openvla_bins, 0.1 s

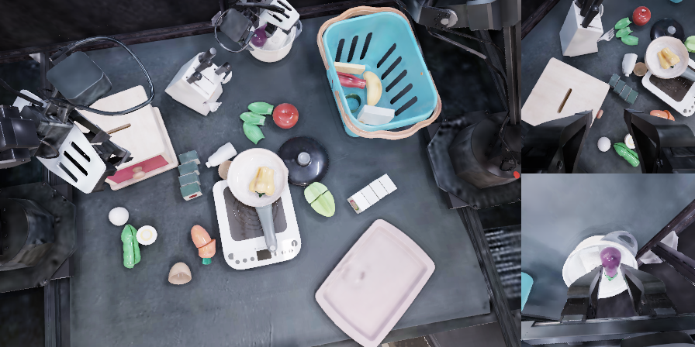R 4 -328 762, -5 16 99, -79 -61 6, 29. L -218 -41 495, 30 -7 95, 75 64 -18, 37. Camera 702, 1 -25 -97

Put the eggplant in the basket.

128 128 128 128 128 128 112 128 128 128 128 128 128 152
